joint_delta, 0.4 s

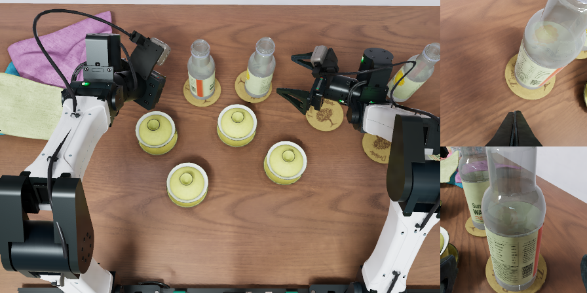R joints -3 125 67 29 -67 -25, 483 -127 111, 40 90 -20, 91 -41 -2, 90. L joints -3 102 71 -20 27 22, 453 160 143, 54 -47 -70, -58 -81 9, 0. Camera 23 45 913, 34 -2 -94, 0 -100 2

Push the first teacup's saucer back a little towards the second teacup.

R500500500500500500501 L363451419555176299500
